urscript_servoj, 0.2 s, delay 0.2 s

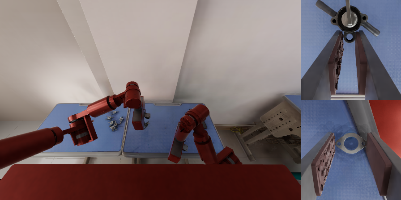R joints 127 -105 -118 -100 9 139 151, 284 -129 26, -1 0 -100, -92 39 1, 29. L joints -136 -107 158 -83 -40 107 10, 420 44 67, 0 -9 -100, -100 1 0, 11. Torso joints 590. Base. Head 0 48. Camera 111 -2 637, 67 0 -74, 0 -100 0
servoj([2.2128, -1.8265, -2.0589, -1.7478, 0.1601, 2.4253, 2.6325]) # right
rq_move(176) # right
servoj([-2.3677, -1.8599, 2.7499, -1.4525, -0.6987, 1.8711, 0.1757]) # left
rq_move(226) # left
set_torso([0.590])
set_base([0.000, 0.000, 0.0000])
set_head([0.0002, 0.8365])

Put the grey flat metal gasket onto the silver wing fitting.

servoj([2.2496, -1.8489, -2.0425, -1.7623, 0.1594, 2.4809, 2.6340]) # right
rq_move(185) # right
rq_move(255) # left
set_head([-0.0001, 0.8347])
